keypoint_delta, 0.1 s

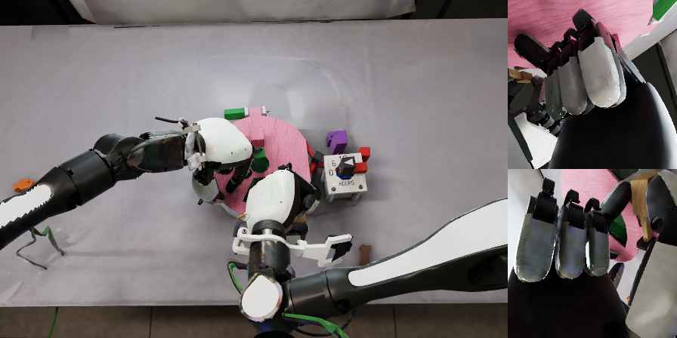R 52 772 182, 16 98 9, 8 8 -99, 14, tips 32 89 71, 37 52 75, 25 72 2, 41 69 -11, 56 66 -23. L -76 775 227, 36 69 -63, 69 26 67, 9, tips 29 -91 71, 31 -60 76, 11 -76 7, 25 -76 -5, 41 -76 -18. Camera 856, -3 94 33, 100 3 0

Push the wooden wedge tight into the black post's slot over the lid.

R494500499500500487498498515t500500500i500500500 L500500500497499497503501503t500500500i500500500
